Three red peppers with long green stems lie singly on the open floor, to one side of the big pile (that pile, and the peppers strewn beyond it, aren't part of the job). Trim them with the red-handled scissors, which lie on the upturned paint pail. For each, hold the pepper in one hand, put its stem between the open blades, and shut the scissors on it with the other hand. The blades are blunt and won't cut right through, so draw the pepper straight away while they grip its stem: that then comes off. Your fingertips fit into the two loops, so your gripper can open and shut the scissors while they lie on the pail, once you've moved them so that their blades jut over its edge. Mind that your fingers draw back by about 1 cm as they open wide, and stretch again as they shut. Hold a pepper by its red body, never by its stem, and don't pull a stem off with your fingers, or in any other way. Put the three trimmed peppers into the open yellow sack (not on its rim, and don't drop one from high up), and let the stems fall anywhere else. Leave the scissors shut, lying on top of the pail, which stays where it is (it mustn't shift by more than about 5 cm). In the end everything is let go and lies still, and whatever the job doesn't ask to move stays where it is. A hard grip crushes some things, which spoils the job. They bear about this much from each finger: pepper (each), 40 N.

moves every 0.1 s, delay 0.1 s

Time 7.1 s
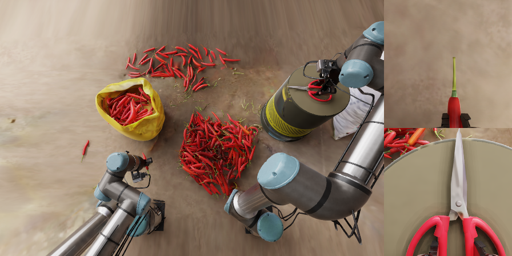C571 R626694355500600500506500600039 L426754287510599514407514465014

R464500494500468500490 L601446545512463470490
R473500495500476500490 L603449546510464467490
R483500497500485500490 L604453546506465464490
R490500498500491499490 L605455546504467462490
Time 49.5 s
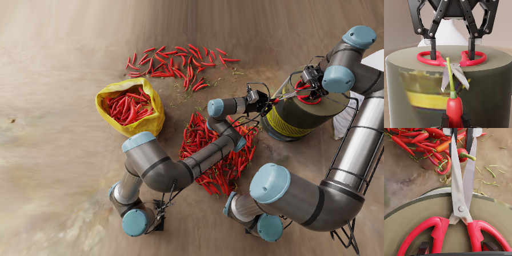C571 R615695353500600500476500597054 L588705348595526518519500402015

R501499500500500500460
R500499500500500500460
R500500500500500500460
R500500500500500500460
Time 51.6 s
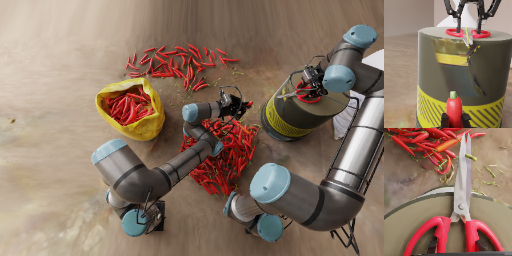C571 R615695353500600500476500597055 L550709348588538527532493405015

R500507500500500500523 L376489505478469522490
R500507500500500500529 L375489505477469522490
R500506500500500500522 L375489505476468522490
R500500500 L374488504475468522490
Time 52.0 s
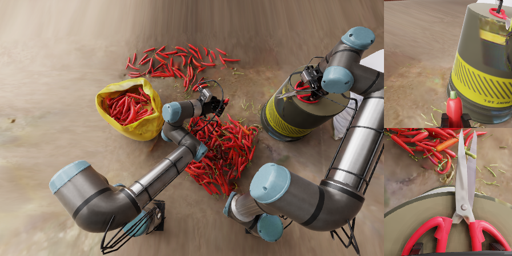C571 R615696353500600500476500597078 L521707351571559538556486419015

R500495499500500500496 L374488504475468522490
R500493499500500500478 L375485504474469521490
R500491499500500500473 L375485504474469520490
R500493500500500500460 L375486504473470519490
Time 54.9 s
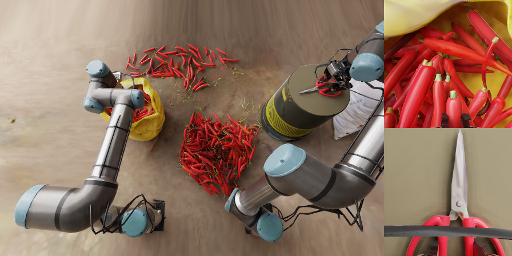C571 R640694359500600500476500597039 L400726361500600500600500497015

R499502500500500500510 L500499500500500500517
R499502500500500500510 L500494500500500500521
R499502500500500500510 L500489500500500500521
R499498500500500500510 L500473500500500500519
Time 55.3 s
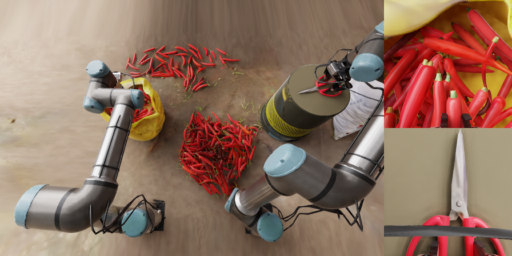C571 R640695359500600500476500597051 L400726361500600500600500497031

R499495500 L500459500
R499486500 L500440500
R499477500 L500424500
R500467500 L500421500
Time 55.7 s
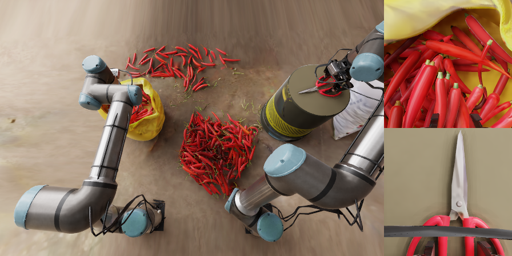C571 R640693359500600500476500597049 L400716361500600499600500497035

R500459500 L500422499
R500458500 L500436499
R500459500 L500451499
R499467500 L500469499
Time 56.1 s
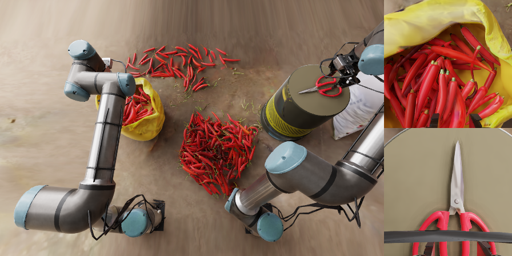C571 R640683359500600500476500597049 L400698361500600500600500497035

R499474500 L500481500
R499483500 L500490500
R500490500 L500495500
R500495500 L500498500
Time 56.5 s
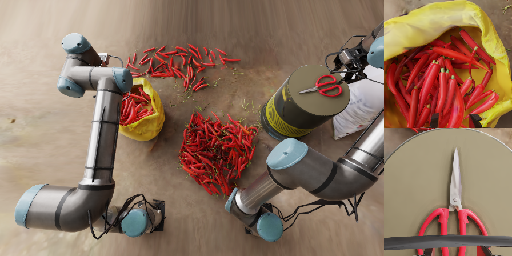C571 R640677359500600500476500597049 L400694361500600500600500497035

R500498500
hold
hold
hold
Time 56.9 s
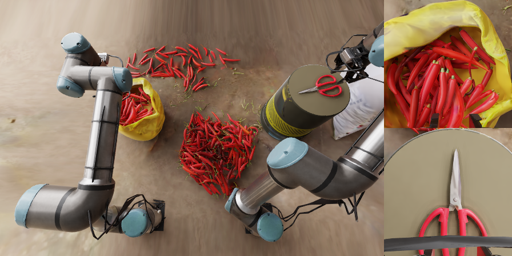C571 R640677359500600500476500597049 L400693361500600500600500497035

hold
hold
hold
hold
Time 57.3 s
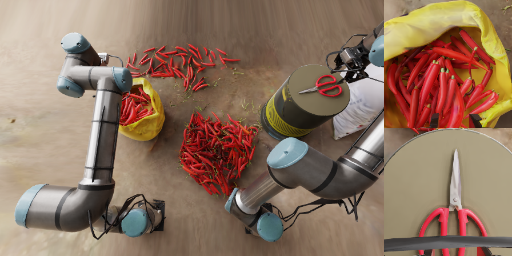C571 R640677359500600500476500597049 L400693361500600500600500497035

hold
hold
hold
hold
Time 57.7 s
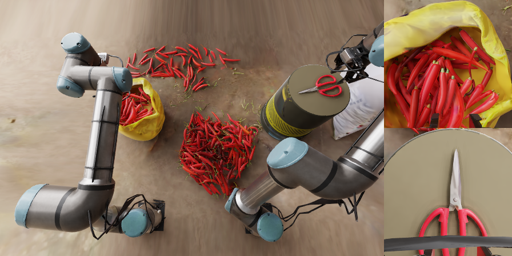C571 R640677359500600500476500597049 L400693361500600500600500497035

hold
hold
hold
hold
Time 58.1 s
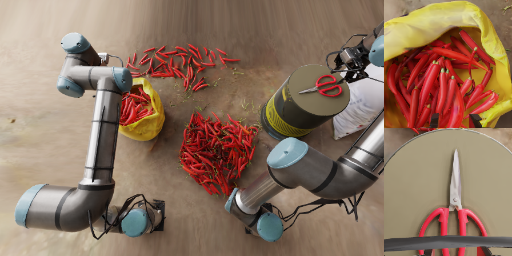C571 R640677359500600500476500597049 L400693361500600500600500497035

done
